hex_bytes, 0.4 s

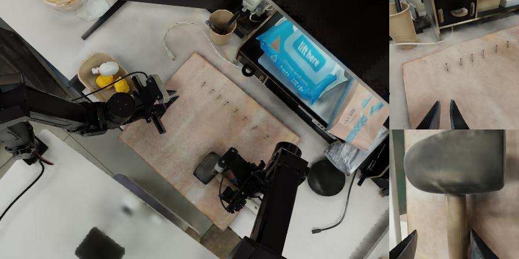R 91 977 20, -55 83 -10, 58 47 67, 51. L -54 959 267, 81 40 42, 46 1 -89, 12. Camera 1022, 0 98 18, 100 0 0

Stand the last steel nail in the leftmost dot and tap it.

8227D75BC7F98017FB66A800800800800800800D86
